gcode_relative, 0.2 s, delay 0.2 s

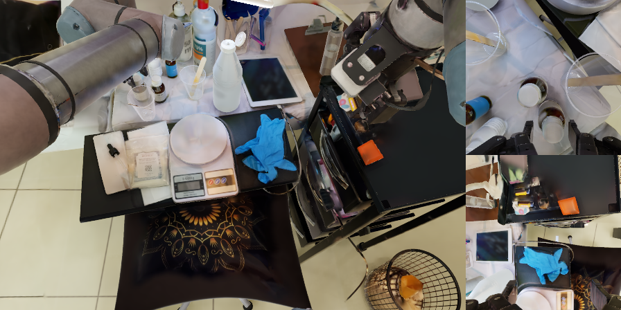R 400 -237 360, 25 5 -97, -97 -7 -25, 87. L 711 179 85, 4 4 -100, -79 61 0, 46. Camera 73 -1 752, 49 -8 -87, -9 -100 4

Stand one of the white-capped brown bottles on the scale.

T1 G91 G1 X0.0 Y0.0 Z0.0 A0.0 B0.0 C0.0 S87.6
T2 G91 G1 X-0.1 Y0.1 Z3.3 A0.0 B0.0 C0.0 S19.9
